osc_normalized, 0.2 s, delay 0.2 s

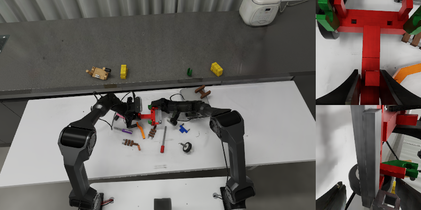R 445 9 64, 32 89 -34, -12 39 91, 58. L 386 105 59, 12 -49 -86, -99 1 -14, 20. Camera -98 10 933, 53 -1 -85, -5 -100 -2

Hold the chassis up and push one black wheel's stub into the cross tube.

[0.052, -0.070, 0.057, 0.002, -0.012, -0.069, -0.17, 0.000, 0.000, 0.000, 0.000, 0.000, 0.000, 1.00]
